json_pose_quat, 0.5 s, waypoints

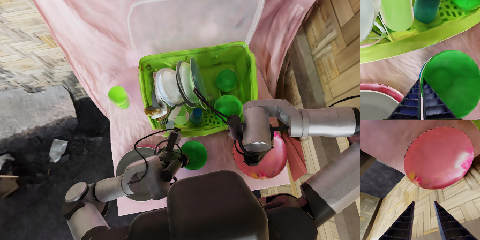R 165 -281 229, -23 -23 -95, 62 -78 4, 40. L 265 -9 91, 35 -37 -86, -49 -86 17, 5. Camera 150 17 1076, 24 -5 -97, -22 -98 0
{"right": {"position": [0.165, -0.281, 0.229], "rotation": [0.073, 0.933, 0.320, -0.147], "gripper": 0.040}, "left": {"position": [0.265, -0.009, 0.091], "rotation": [0.144, 0.937, -0.227, 0.224], "gripper": 0.005}}

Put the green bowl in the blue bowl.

{"left": {"position": [0.265, -0.008, 0.081], "rotation": [0.138, 0.937, -0.229, 0.225], "gripper": 0.026}}
